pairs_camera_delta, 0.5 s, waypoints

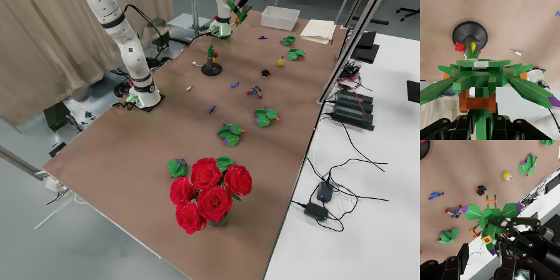R 67 -822 1085, 70 62 36, 69 -71 -13, 46. L 151 -760 1126, -64 50 59, -14 68 -72, 23. Camera 866, -3 -60 -80

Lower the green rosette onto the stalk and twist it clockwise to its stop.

R: position x=+5 y=+0 z=-5 rotation rx=-0.8 ry=+0.6 rz=-2.4 grip=+1 | L: position x=-6 y=-1 z=-11 rotation rx=-1.5 ry=+0.1 rz=+3.0 grip=-23
